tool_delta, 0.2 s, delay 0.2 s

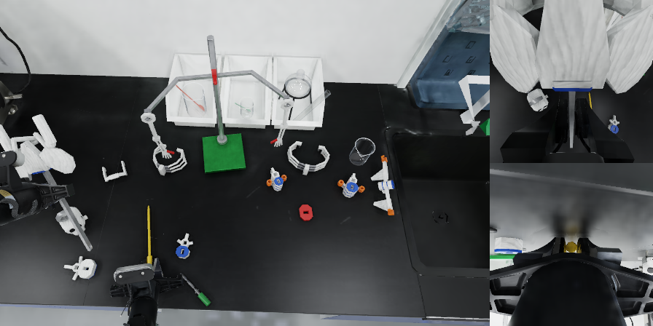R -237 824 151, -15 57 81, -98 0 -18, 12. L -383 599 254, 11 82 56, 97 -21 11, 5. Camera 839, 0 88 47, 100 0 0

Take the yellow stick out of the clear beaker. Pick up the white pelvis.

R499501499500499500520 L500500500500500500495
